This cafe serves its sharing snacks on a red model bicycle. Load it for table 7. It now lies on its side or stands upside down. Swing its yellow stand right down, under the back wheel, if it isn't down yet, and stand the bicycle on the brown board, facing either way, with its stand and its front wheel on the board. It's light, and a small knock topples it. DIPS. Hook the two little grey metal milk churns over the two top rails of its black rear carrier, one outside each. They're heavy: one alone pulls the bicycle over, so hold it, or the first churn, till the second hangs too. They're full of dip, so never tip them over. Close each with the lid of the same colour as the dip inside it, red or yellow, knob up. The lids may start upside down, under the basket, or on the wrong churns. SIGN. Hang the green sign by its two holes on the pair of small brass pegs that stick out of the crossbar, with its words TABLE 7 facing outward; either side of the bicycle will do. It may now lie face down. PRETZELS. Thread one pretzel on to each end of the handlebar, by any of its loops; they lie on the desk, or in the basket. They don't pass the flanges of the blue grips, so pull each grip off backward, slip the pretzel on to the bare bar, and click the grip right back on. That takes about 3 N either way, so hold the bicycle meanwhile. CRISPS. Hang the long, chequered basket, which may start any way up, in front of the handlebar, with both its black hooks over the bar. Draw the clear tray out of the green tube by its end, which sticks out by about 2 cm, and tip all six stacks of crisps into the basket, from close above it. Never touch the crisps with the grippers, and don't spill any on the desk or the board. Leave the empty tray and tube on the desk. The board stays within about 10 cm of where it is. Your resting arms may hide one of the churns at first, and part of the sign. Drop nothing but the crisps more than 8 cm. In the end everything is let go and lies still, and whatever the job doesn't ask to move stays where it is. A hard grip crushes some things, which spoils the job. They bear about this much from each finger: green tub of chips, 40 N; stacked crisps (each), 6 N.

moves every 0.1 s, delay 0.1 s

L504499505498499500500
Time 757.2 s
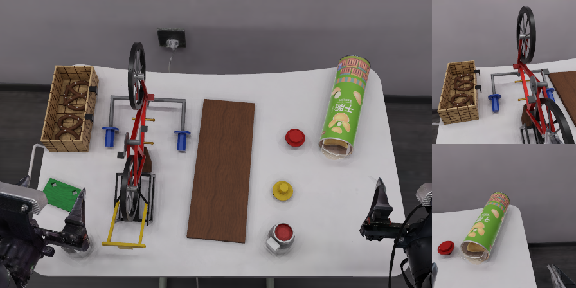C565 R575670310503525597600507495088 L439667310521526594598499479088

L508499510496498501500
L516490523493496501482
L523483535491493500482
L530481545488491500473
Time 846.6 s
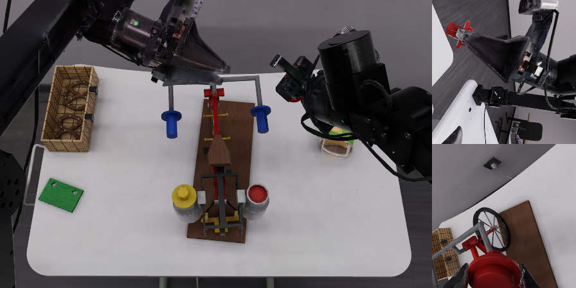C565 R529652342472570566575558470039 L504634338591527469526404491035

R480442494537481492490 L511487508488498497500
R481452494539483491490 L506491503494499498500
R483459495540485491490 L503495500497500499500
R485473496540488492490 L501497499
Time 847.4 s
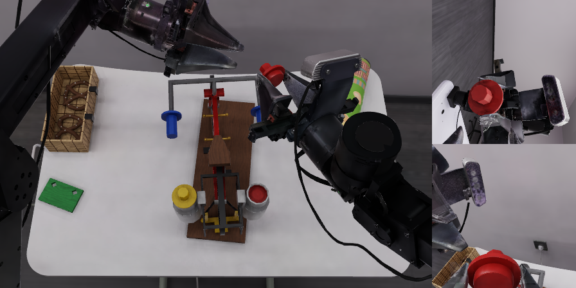C565 R518636338452509587584531544039 L508630341593520469523403506034

R495485497518496499490 L500497498
R497486498511497501490 L500497499
R497489498507498501490 L501498499
R498491499504499501490 L501498499
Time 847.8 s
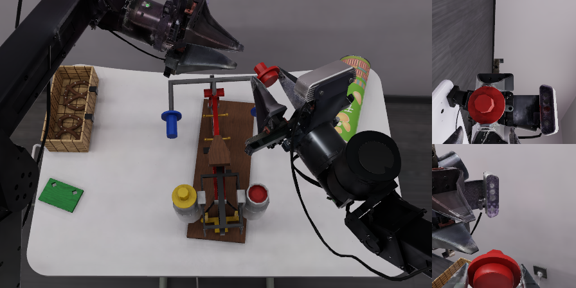C565 R517634337448496585583521551039 L508630341593520469523403506034

R499493499503499501490 L501498499
R499493499503499501490 L501498499
R499493499503499501490 L500498499
R499493499503499501490 L500498498
R499493499503499501490 L501498498
R499493499503499501490 L501498499
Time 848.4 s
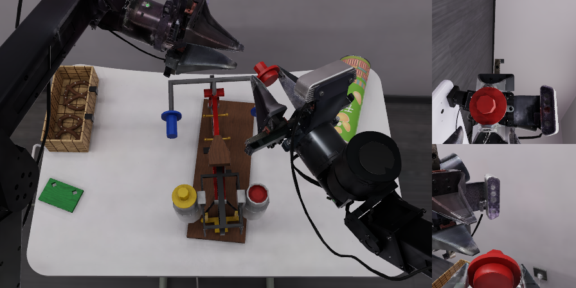C565 R517634337448495585583521552039 L508630341593520469523403506034

R500494499 L501497499
R499497500 L500497499
R500498500 L500497499
R500498500 L500497498
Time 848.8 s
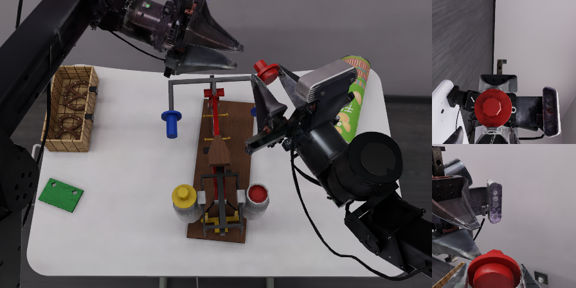C565 R517633337448493585583521552039 L508630341593520469523403506034

R499498500 L501497499
R500498499 L501497499
R500498500 L501497499
L500497499
L500497499
R500498500 L501498499
L501498499
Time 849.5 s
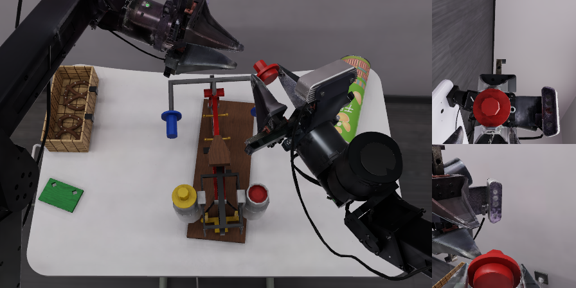C565 R517633337448493585583521553039 L508630341593520469523403506034

L501498499
L500498499
L500498499
L501498498
L501498499
L500498499
L500497498
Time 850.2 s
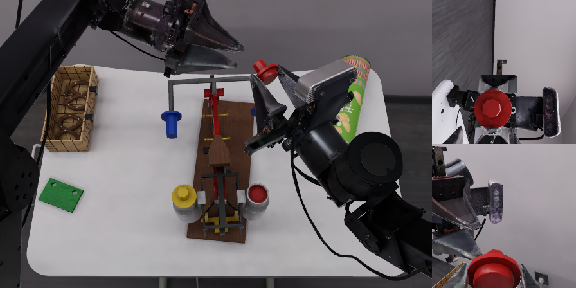C565 R516633337447493585582521553039 L508630341593520468523403506034

L500497498
L506498497
L512500495
L518499492501500500500
L521498492
L518498495
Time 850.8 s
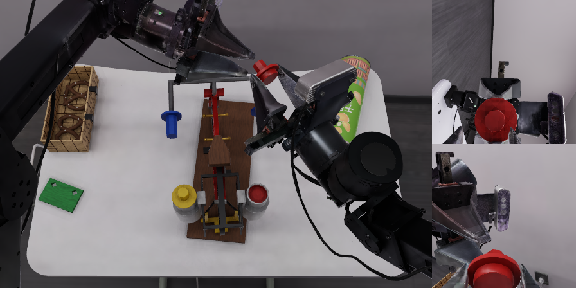C565 R516633337447493585582521553039 L513632339593519467523403508034

L513499498502498501500
L506498500
L502496501
L500496501
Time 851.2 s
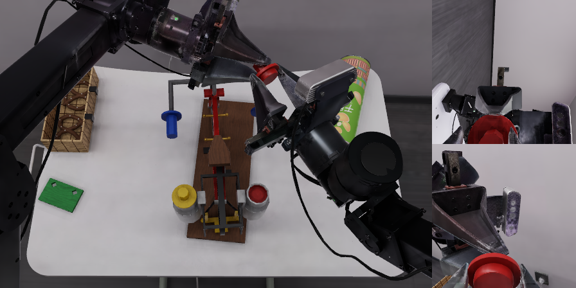C565 R516633337447493585582521553039 L517633338593520468524403508034

L500496500
L500496500
L500496500
L500497500
L500497500
L500496501
L500496501
L500496500
L500497500
L500497500
L500497500
L500497500
L500497500
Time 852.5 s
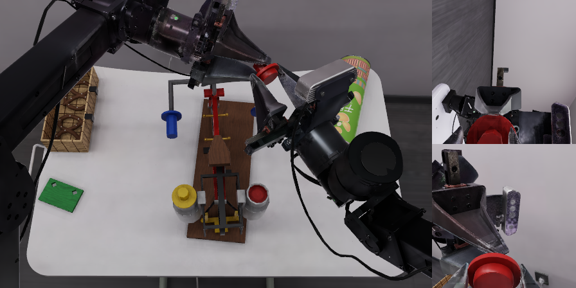C565 R516633337447493585582521553039 L517633338593520469524403507034

hold
hold
hold
hold
L500500500500500500466
